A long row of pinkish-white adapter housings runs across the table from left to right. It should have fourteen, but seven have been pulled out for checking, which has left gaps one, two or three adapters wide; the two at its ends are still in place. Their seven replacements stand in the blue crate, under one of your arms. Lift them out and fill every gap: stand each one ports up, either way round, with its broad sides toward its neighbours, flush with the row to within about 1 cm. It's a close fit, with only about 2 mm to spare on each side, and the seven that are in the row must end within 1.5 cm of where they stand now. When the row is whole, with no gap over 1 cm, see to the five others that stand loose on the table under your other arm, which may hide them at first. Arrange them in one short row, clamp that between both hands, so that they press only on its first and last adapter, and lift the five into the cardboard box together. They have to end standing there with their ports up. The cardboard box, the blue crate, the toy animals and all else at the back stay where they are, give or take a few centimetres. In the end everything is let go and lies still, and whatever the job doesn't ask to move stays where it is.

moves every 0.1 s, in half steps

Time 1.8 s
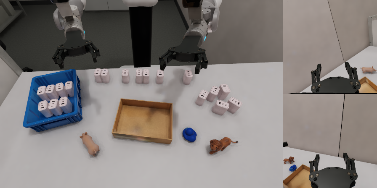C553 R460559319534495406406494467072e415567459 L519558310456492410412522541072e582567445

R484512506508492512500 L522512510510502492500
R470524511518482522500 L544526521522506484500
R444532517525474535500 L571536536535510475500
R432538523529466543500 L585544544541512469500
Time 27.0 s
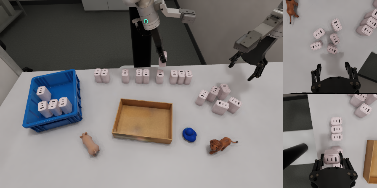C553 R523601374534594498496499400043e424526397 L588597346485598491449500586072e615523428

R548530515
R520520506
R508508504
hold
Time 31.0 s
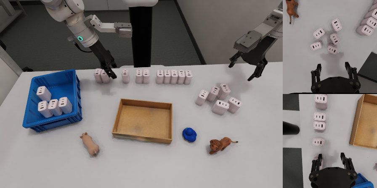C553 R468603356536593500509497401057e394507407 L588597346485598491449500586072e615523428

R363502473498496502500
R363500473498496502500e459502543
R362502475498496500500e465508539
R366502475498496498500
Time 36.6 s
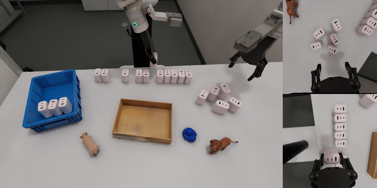C553 R512604376534594499497500400044e414524399 L588597346485598491449500586072e615523428

hold
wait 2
R500518498500504500490
R500534498500508500490
R500542500
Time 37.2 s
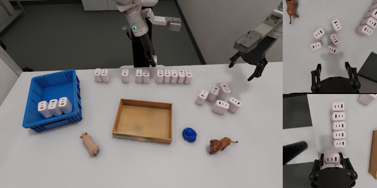C553 R512608376534594497494500400044e415526400 L588597346485598491449500586072e615523428

R502542496
R498536480e514492490
R497528472e516484486
R495522464
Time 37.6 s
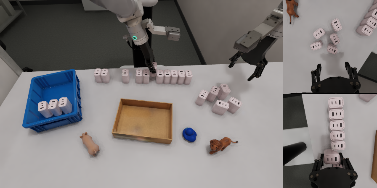C553 R512614372535594498493500400044e417526399 L588597346485598491449500586072e615523428

R497524470
R497528474
R499528476
R498518486
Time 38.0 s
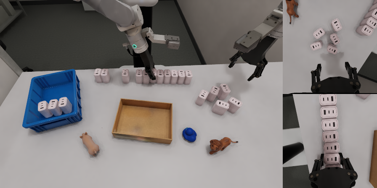C553 R512619367535594498493500400044e420527398 L588597346485598491449500586072e615523428

R498506496
hold
hold
R500502500500498500514
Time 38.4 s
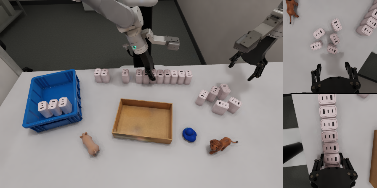C553 R512620367535594498493500400045e420527398 L588597346485598491449500586072e615523428

R500502500500498500514
R500500498498500502511
hold
hold
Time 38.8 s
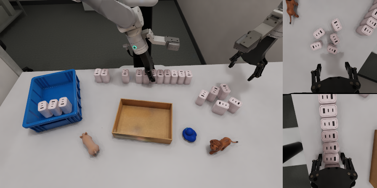C553 R511620367534594498493500400056e421527398 L588597346485598491449500586072e615523428

hold
hold
R500472502
R500444500
R484420490500498500500
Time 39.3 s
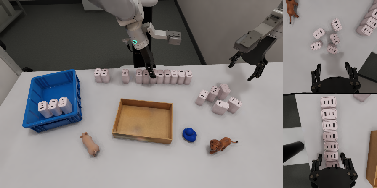C553 R511613367534594498494500400056e419523397 L588597346485598491449500586072e615523428

R466412483
R427440464500496502500
R399474452500492506500
R377498441498492510500
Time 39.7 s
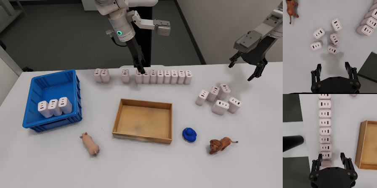C553 R497603361532595500501500400056e410513398 L588597346485598491449500586072e615523428

R377500441498492508500
R375502443498494508500
R375502443498494508500
R377502443500494508500
